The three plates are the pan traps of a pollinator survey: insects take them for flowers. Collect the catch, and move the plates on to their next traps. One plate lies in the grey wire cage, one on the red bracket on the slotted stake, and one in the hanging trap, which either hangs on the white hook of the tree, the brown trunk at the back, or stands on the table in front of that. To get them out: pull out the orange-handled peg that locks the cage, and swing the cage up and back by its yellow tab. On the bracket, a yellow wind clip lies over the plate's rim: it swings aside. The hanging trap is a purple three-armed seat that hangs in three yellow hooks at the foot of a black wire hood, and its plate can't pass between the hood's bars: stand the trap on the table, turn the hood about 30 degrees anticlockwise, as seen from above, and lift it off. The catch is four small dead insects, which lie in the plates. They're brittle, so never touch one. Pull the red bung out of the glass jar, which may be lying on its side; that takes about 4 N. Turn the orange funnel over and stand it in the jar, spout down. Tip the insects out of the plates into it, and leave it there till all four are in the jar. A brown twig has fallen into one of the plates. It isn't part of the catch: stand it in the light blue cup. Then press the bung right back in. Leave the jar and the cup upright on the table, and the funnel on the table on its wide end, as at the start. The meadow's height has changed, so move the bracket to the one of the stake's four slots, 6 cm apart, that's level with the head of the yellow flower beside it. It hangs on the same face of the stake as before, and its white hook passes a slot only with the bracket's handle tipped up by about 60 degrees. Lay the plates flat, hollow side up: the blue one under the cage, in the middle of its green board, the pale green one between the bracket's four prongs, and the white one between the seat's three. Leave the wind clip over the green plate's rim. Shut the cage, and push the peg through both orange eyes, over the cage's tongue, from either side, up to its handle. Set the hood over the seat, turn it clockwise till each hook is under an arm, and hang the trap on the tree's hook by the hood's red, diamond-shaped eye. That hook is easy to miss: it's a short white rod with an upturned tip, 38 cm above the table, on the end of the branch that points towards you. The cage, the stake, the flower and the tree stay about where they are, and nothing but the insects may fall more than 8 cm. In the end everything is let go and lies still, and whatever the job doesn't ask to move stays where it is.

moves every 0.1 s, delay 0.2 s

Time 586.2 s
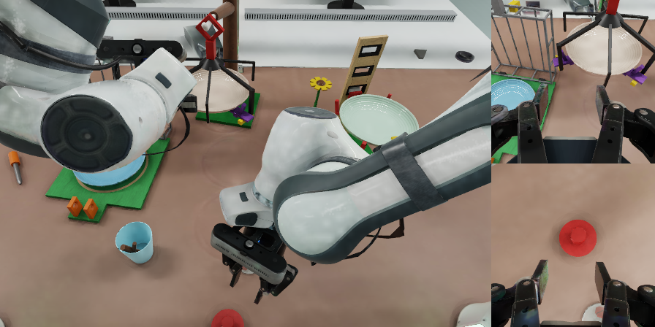C549 R509648301479591465415500552046e613515299 L469595376497555583600499504050e371511277

R485523487498495500500 L501499499
R487520489498496500500 L502499499
R488518491498497500500 L502499499
R489516492 L502499499
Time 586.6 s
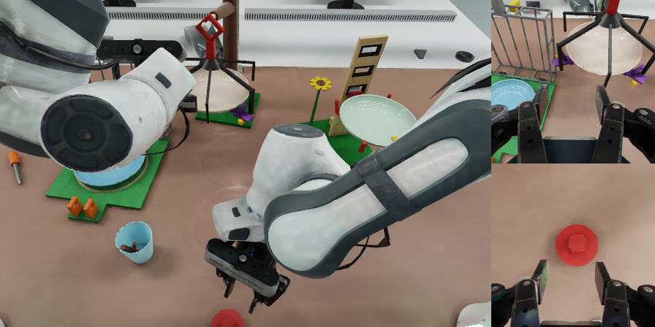C549 R506654299479591464413499549046e608518305 L469595376497555583600500504050e371511277

R490516491 L501499499
R490516491
R490516491
R491515492
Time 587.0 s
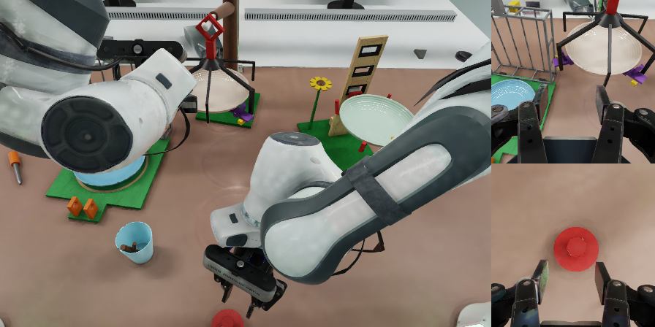C549 R505657298479591464412499548046e606519307 L469595376497555583600500504050e371511277

R491512494
R492510495
R493508496
R493508496
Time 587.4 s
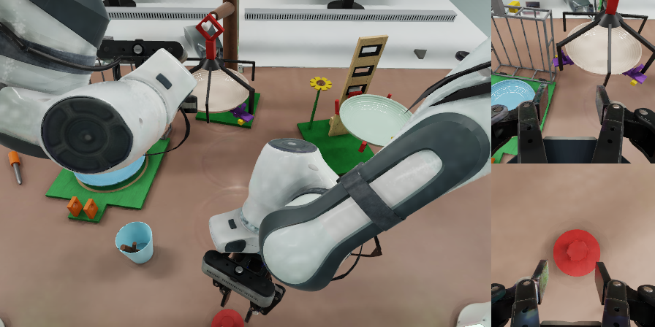C549 R505659296479591463412499548046e604520308 L470595376497555583600500504050e371511277

R493508496
R493508496
R494508496
R494508496
R494508496
R495507497
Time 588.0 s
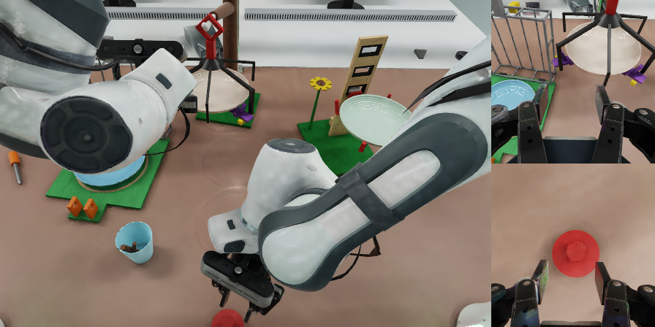C549 R504659296479591463412499547046e604521309 L470595375497555584600500504050e371511277

R495506498
R496505498
R496505498
R496505498
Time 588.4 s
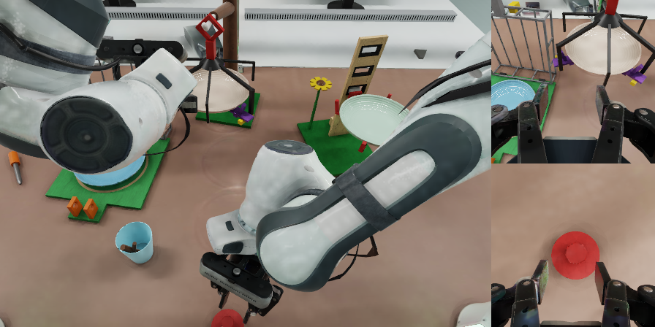C549 R504660296479590463412499547046e603521309 L470595375497555584600500504050e371511277

R496505498
R496505498
R496505498
R497505497
R497504497
R499502498
hold
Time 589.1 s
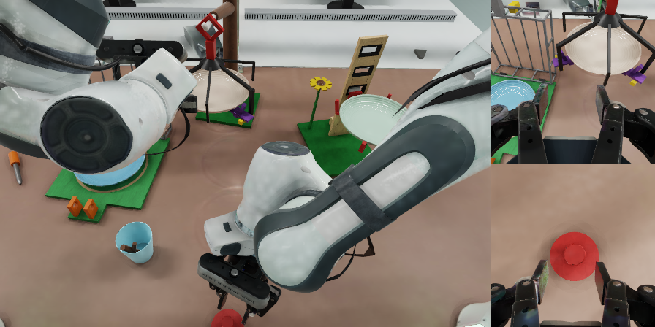C549 R503661296480590462411499546046e602522310 L470595375497555584600500504050e371511277

hold
hold
hold
R499504498
R497510495
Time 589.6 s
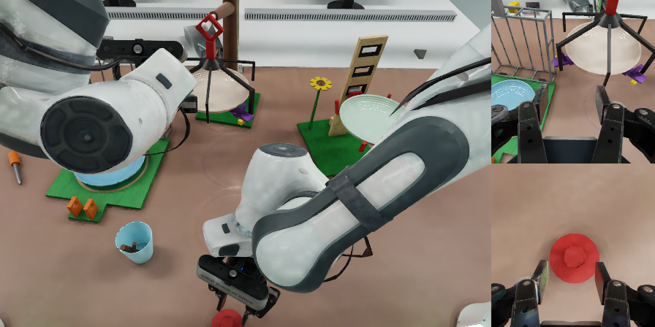C549 R503661295480590462411500546046e602523311 L470595375497555584600500504050e371511277

R496514493
R496517492
R496516494
R496512496
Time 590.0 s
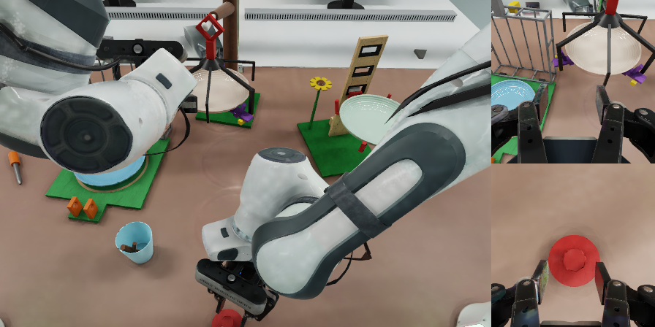C549 R503663294480591463412500547046e600524311 L470595375497555584600500504050e371511277

R496509497
R496508497
R497508497
R497509496
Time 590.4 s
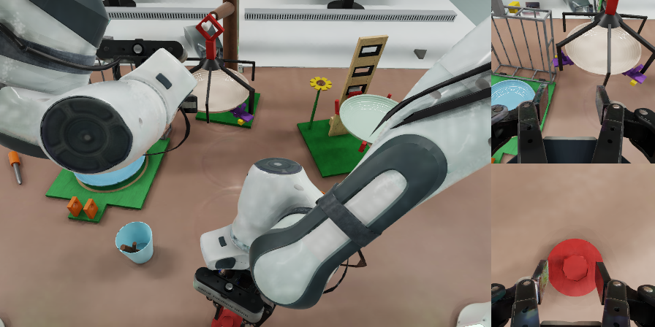C549 R502667293480591462412500547046e597526313 L470595375497555584600500504050e371511277

R498507497
R498505498
R499502499
hold
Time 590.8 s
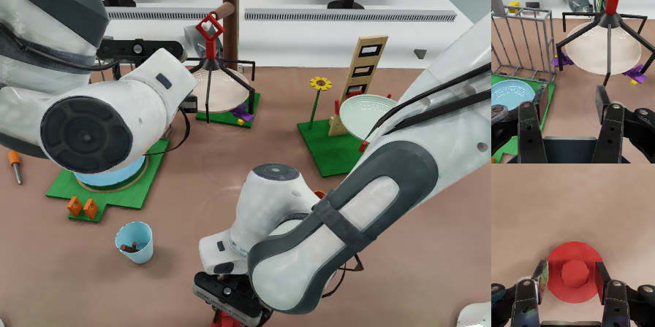C549 R501669292480591462412500547046e596527314 L470595375497555584600500504050e371511277

hold
hold
R500500500500500500460
R500500500500500500460
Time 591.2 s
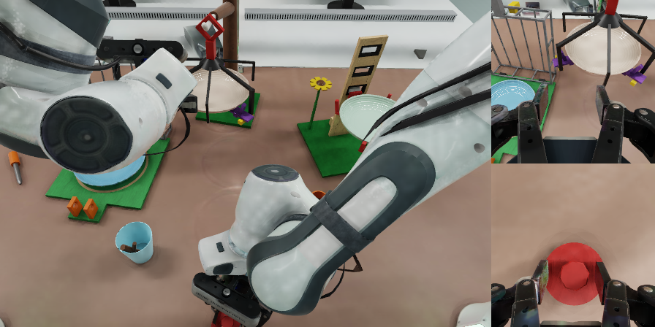C549 R501669291480590462412500547046e595527314 L470595375497555584600500504050e371511277

R500500500500500500460
R500500500500500500470
R500500500500500499475
R500500500500500499475
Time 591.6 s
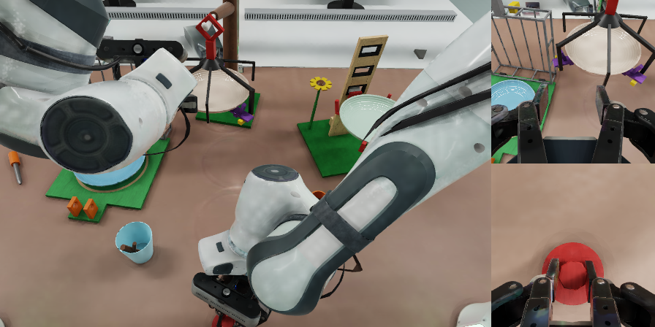C549 R501669291480590462412500547026e595527314 L470595375497555584600500504050e371511277

R500500500500500500475
hold
hold
hold
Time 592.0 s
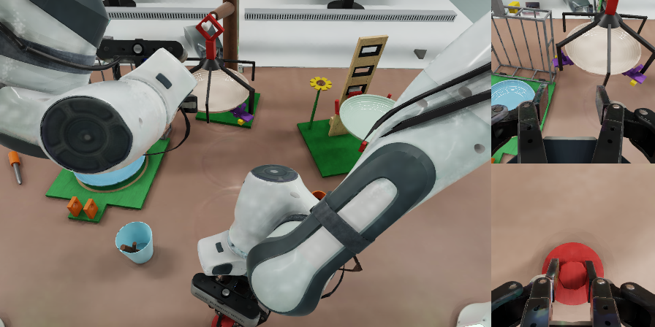C549 R501669291480591463412500547026e595527314 L470595375497555584600500504050e371511277

hold
R501490500
R501480500
R501460501
R503441502
R507424508
R512414514
R518416526
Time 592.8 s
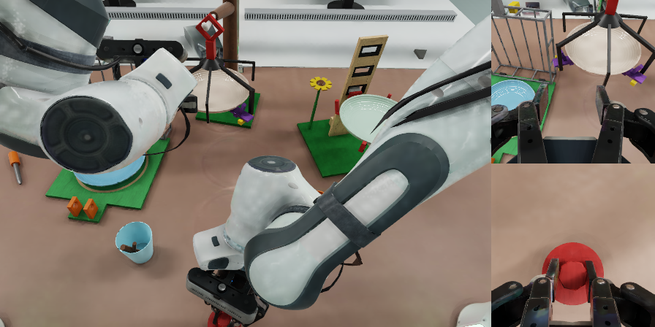C549 R499662292480590462411500546026e599524311 L470595375497555584600500504050e371511277

R523422535
R524444540
R523464542
R522480542
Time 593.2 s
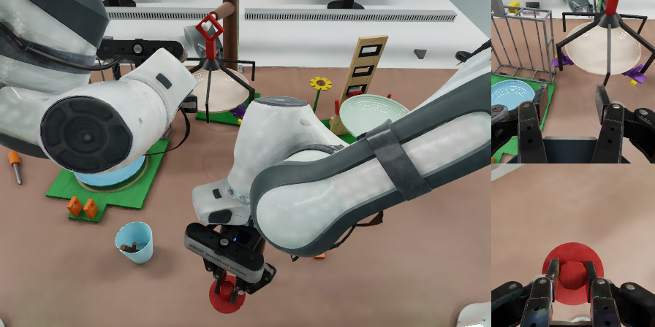C549 R501640301481591464412500547026e611516301 L470595375497555584600500504050e371511277

R516489530497499501490
R514495529497499502490
R513498531497498502490
R514500535497498502490
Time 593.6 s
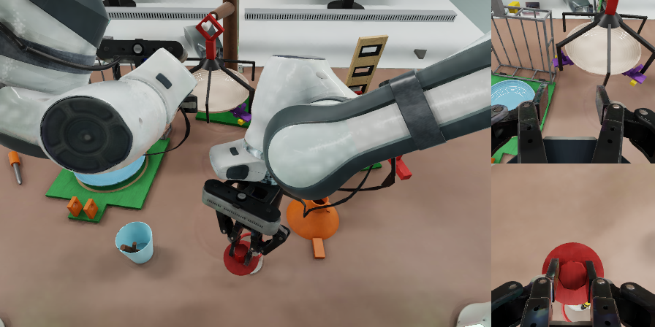C549 R507634314481592465412500548026e616514298 L470595375497555584600500504050e371511277

R512500530497498501490
R509507523497497501490
R506512516497497501490
R504516512498496501490
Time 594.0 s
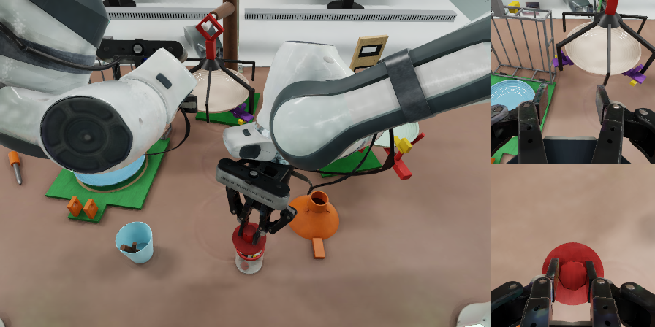C549 R511635324480591465413500549026e617514301 L470595375497555584600500504050e371511277

R503516511498497501490
R501511510499497502490
R499509508500497502490
R499507506500497502490
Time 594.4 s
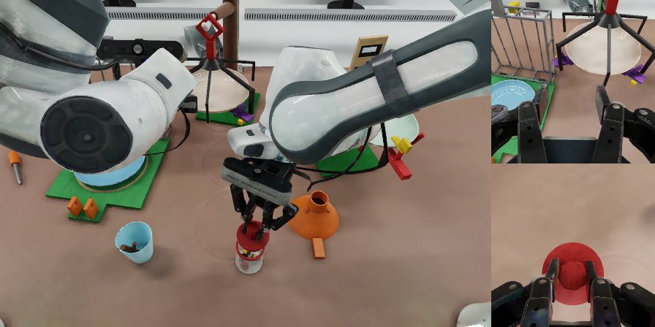C549 R513640327481591463413501549026e615516304 L470595375497555584600500504050e371511277

R499507504500497502490
R499507503500497501490
R499508503
R499508503
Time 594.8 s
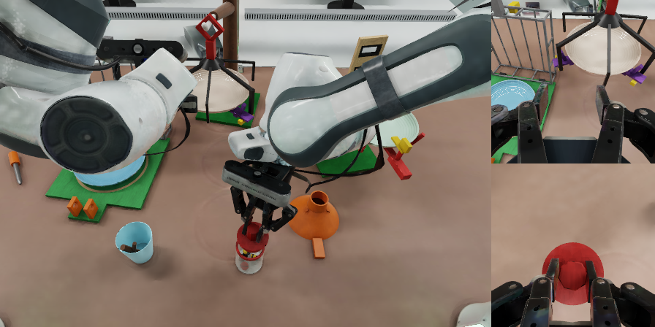C549 R513643328480591463413501549026e614516307 L470595375497555584600500504050e371511277

R498506502
R498503502
R498500502
R498499502
